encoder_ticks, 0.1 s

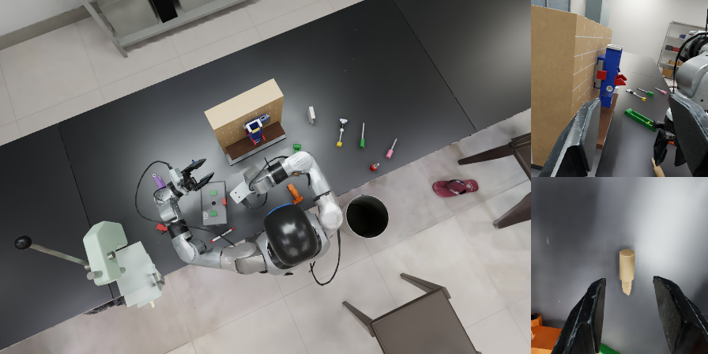R joints -102 -19 77 -6 49 78 45, 227 29 58, -2 5 -100, 97 24 -1, 37. L joints -48 66 -26 27 -79 13 -81, 324 146 218, 19 -97 17, -97 -15 18, 52. Camera 17 69 1189, 20 -8 -98, -41 -91 -1
889,1831,2923,1981,2609,2930,2555,37,1502,2802,1757,2360,1150,2199,1123,52

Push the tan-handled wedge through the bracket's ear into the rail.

959,1735,2904,1910,2597,2847,2533,36,1502,2802,1757,2360,1150,2199,1123,52
